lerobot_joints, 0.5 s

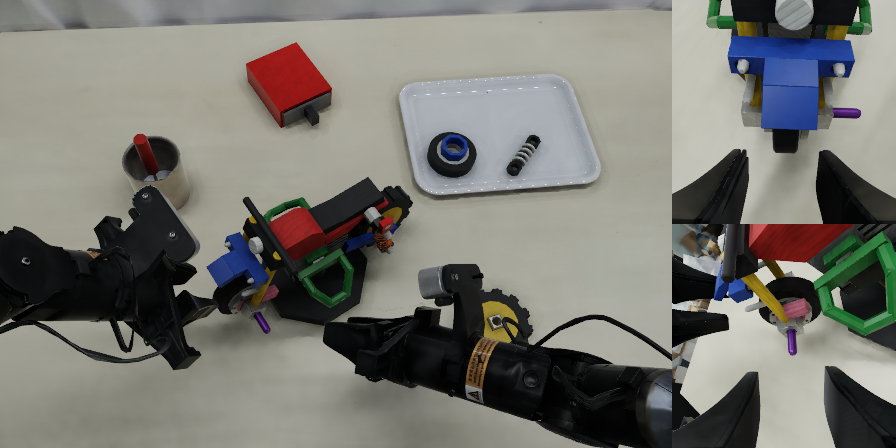R joints 47 84 -17 -24 -38 67, 196 -23 133, 41 80 -44, 35 -59 -73, 34. L joints -16 78 -35 -44 33 74, 245 134 128, 30 -47 -83, -85 -53 -1, 40. Camera -6 20 737, 47 -5 -88, -4 -100 4
{"right_j1.pos": 47.2, "right_j2.pos": 83.5, "right_j3.pos": -16.7, "right_j4.pos": -24.5, "right_j5.pos": -38.4, "right_j6.pos": 66.6, "right_grip.pos": 34, "left_j1.pos": -15.9, "left_j2.pos": 77.9, "left_j3.pos": -35.4, "left_j4.pos": -44.3, "left_j5.pos": 32.6, "left_j6.pos": 73.6, "left_grip.pos": 40}

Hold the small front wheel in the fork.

{"right_j1.pos": 50.3, "right_j2.pos": 95.5, "right_j3.pos": -23.1, "right_j4.pos": -23.4, "right_j5.pos": -40.5, "right_j6.pos": 64.9, "right_grip.pos": 34, "left_j1.pos": -15.8, "left_j2.pos": 77.8, "left_j3.pos": -34.9, "left_j4.pos": -44.8, "left_j5.pos": 32.8, "left_j6.pos": 74.1, "left_grip.pos": 39}
